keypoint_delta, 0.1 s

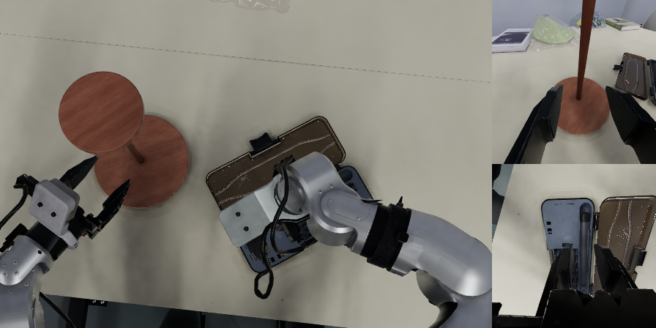R 40 775 99, -18 98 -12, -48 2 88, 27. L -184 730 147, 56 27 78, 82 -1 -58, 51. Camera 833, 0 98 22, 100 0 0

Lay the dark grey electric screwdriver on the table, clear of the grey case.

R497499500498501505502501496 L500500500496500502503500497
